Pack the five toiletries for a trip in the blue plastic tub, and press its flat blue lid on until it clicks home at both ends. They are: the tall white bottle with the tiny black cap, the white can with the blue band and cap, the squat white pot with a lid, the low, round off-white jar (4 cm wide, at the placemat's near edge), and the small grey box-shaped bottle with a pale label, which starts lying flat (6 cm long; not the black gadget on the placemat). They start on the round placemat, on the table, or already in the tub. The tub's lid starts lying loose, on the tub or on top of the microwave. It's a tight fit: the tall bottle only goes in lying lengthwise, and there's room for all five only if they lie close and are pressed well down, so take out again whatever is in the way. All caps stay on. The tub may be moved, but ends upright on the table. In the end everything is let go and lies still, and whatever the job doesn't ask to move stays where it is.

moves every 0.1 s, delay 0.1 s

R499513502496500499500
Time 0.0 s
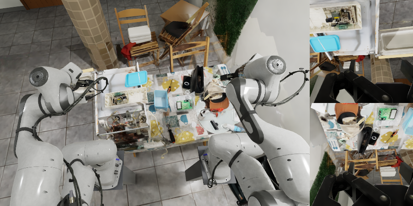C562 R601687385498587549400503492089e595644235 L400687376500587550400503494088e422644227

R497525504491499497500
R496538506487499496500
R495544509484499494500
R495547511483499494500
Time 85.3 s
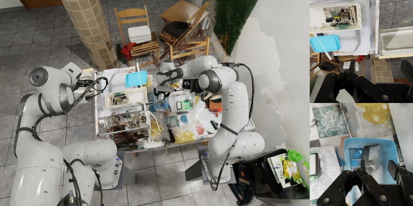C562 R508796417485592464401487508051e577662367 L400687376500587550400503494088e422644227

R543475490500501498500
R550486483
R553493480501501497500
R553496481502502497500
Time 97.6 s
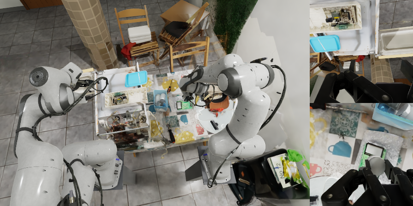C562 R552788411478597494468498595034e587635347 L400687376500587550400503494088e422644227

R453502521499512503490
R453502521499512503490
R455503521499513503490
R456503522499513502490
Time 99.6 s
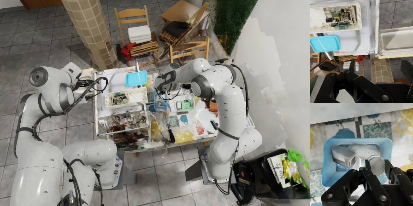C562 R505795432473596503499496600034e564654358 L400687376500587550400503494088e422644227

R491497503
R493496502
R496495500
R498495499
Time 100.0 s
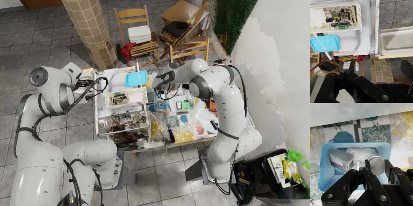C562 R503796433472596503499496600034e563656358 L400687376500587550400503494088e422644227

R500494499
R501494498
R501494498
R500494499
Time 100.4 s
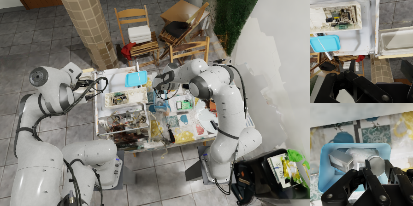C562 R503796433472596502499497600034e562656358 L400687376500587550400503494088e422644227

R500494499
R501495498
R501496498
R502497498
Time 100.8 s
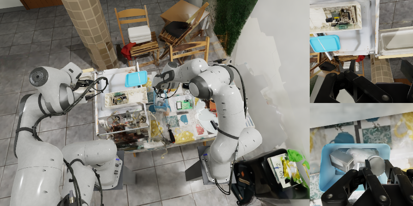C562 R502795433473596501498499600034e563656358 L400687376500587550400503494088e422644227

R502497498
R502497498
R502498498
R502499497
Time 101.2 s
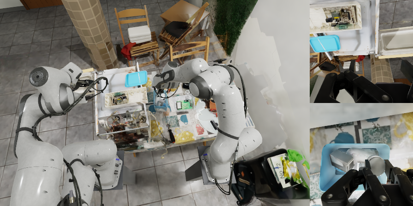C562 R502795433473596501498499600034e563656358 L400687376500587550400503494088e422644227

R502500497
R501500497
hold
hold
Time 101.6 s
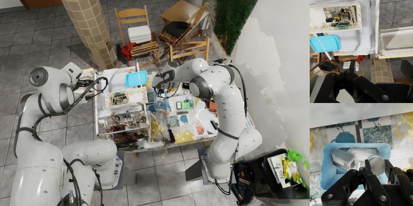C562 R503795433473596500498499600034e563655358 L400687376500587550400503494088e422644227

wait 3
R497510501
R495519500
R493528500500500499490
R490536501
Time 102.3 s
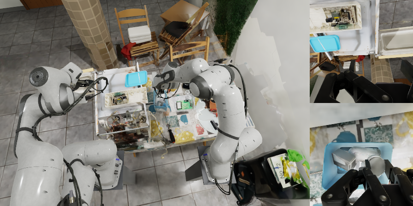C562 R503796431473596499498500600034e562656358 L400687376500587550400503494088e422644227

R488538504502501499490
R487538508
R488535511
R489533512
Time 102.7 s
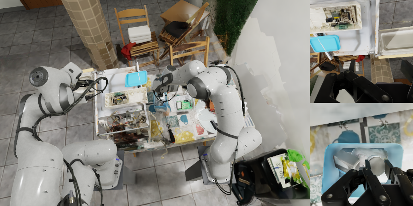C562 R501804429474597499498501600034e560660360 L400687376500587550400503494088e422644227

R491531514
R491530514
R492524513
R493519512
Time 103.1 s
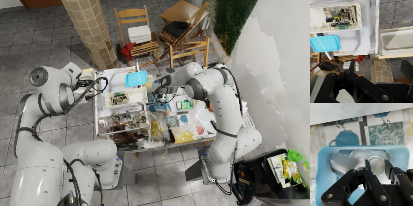C562 R501809430474597499499501600034e559664362 L400687376500587550400503494088e422644227

R494514511
R494511510
R494510510
R495509508
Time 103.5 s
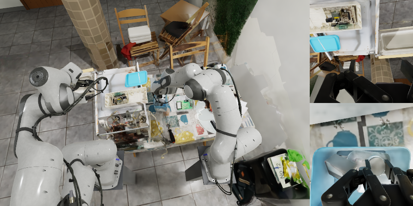C562 R500811431474597500499500600034e558667363 L400687376500587550400503494088e422644227

R497508505501500499514
R499505503500500499508
R500502502500500500508
R501502500
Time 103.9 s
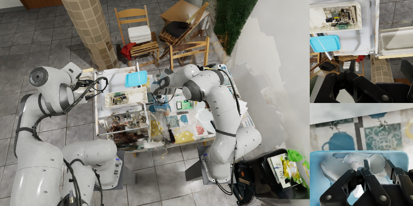C562 R499813433475597501499498600041e557669363 L400687376500587550400503494088e422644227

R502500499
R502499499
R502499499
R502499499
R502499499
R502499499
R502499498
R503492498
R504484498
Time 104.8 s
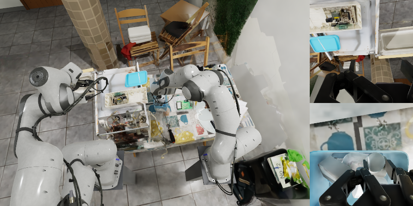C562 R499814433475597501499498600041e557669363 L400687376500587550400503494088e422644227

R506476498
R506468496
R504471493
R502476491
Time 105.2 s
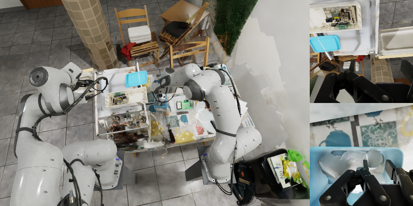C562 R500811435474597502500498600041e558668363 L400687376500587550400503494088e422644227

R501483490
R501488490
R500491489
R500491490
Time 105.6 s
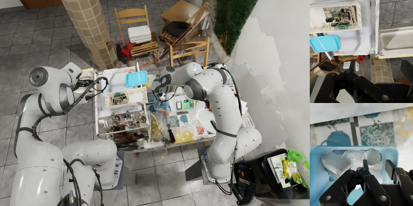C562 R501808435474597502500497600041e559665362 L400687376500587550400503494088e422644227

R499491491
R499492493
R498495495
R498499497
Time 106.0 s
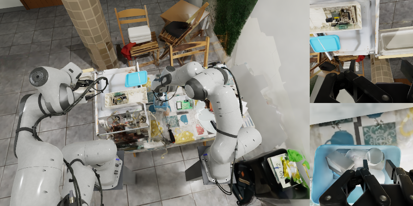C562 R501805433475597501499499600041e559663361 L400687376500587550400503494088e422644227

R499501499
R499503501
R499502502
R499502503
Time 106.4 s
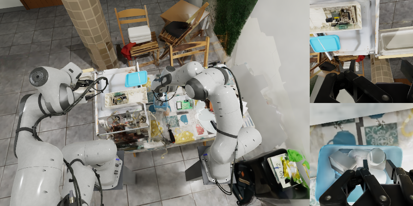C562 R501805432475597500499499600041e559662361 L400687376500587550400503494088e422644227

R499502503
R499502503
R499502503
R499502503
R499502503
R504490502
R509479502
R515466501
R521455498
R521450493494503502500
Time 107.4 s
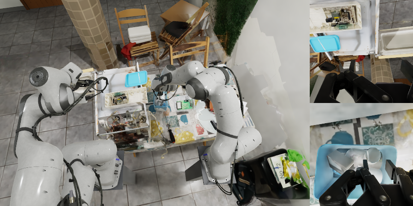C562 R502800434474597502499498600041e561659359 L400687376500587550400503494088e422644227

R518448489488507504500
R512454488483510506500
R505460489480513508500
R499466490479514509500
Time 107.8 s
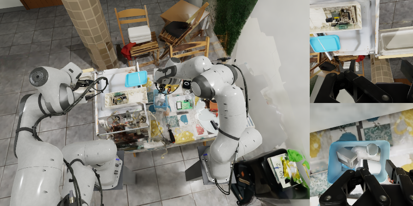C562 R505788433470595493504509600041e565652357 L400687376500587550400503494088e422644227

R494470493478515509500
R492472496478516509500
R491472498477516509500
R490473501477516510500
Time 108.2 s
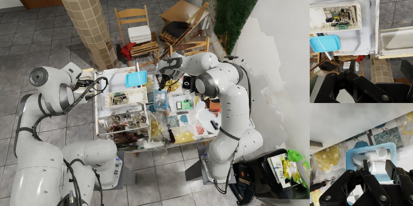C562 R504778430458588476517533593041e570651358 L400687376500587550400503494088e422644227

R490475503476516510500
R490478506476516509500
R490480509476515509500
R490481511475514509500
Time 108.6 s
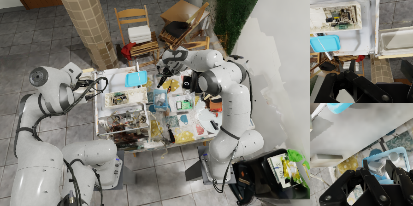C562 R502770430448578465524552582041e574652360 L400687376500587550400503494088e422644227

R489481513475514509500
R489481516474513509500
R489482518474513509500
R490482520474512509500
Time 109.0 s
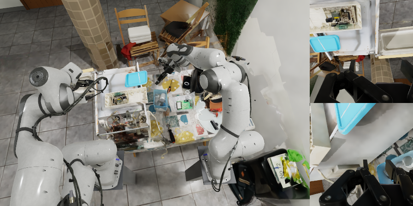C562 R498762432436563456527572564041e577658365 L400687376500587550400503494088e422644227

R490482522473512509500
R490482523473511508500
R491482524473511508500
R491483524473511508500
